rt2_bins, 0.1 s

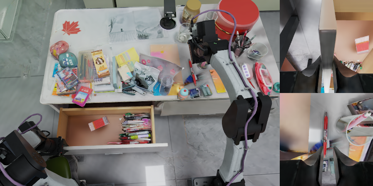R 532 -232 594, 56 -6 -82, 11 -98 15, 19. L 200 395 395, 1 0 -100, 100 -3 1, 17. Camera 56 51 1362, 39 -2 -92, -6 -100 0

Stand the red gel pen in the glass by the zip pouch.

0 130 127 120 126 132 127 202 128 128 128 128 128 128 255
